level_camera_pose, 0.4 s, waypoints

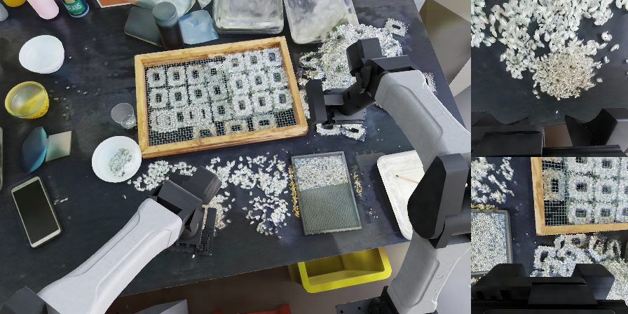R 268 712 372, -22 96 16, -10 -18 98, 30. L -122 733 39, -9 99 -6, 99 8 -11, 74. Camera 763, -1 94 34, 100 1 0
R567678343478596516490482598030 L469683260491599494599508489074

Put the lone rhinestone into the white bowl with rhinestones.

R567678343478596516489482598029 L473683258499600499600501493074
